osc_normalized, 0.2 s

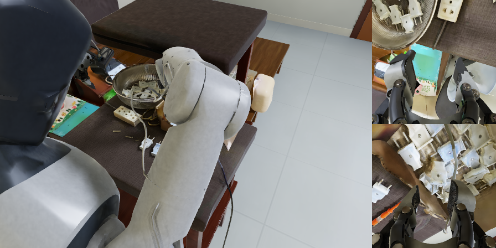R 497 -55 82, 24 4 -97, 75 -64 16, 43. L 458 285 151, 29 -22 -93, -95 -15 -26, 53. Camera -81 -367 714, 62 33 -71, 47 -88 0

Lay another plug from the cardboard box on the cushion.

[0.019, -0.010, -0.021, -0.007, 0.018, 0.037, 0.28, 0.000, 0.000, 0.000, 0.000, 0.000, 0.000, 0.13]
